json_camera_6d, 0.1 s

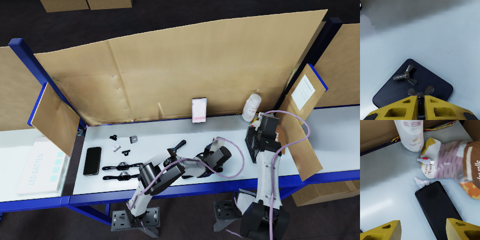R 347 59 901, 22 -14 96, 95 24 -18, 37. L 184 150 1020, 29 -30 91, 94 27 -21, 6. Camera 970, -2 -57 -82
{"right": {"position": [0.347, 0.059, 0.901], "rotation": [0.202, -0.961, -0.190, 0.954, 0.237, -0.183], "gripper": 0.037}, "left": {"position": [0.184, 0.150, 1.020], "rotation": [0.184, -0.916, -0.357, 0.939, 0.271, -0.212], "gripper": 0.006}}

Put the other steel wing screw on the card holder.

{"right": {"position": [0.347, 0.059, 0.901], "rotation": [0.203, -0.961, -0.190, 0.954, 0.238, -0.184], "gripper": 0.038}, "left": {"position": [0.180, 0.158, 1.029], "rotation": [0.196, -0.918, -0.346, 0.939, 0.277, -0.204], "gripper": 0.019}}
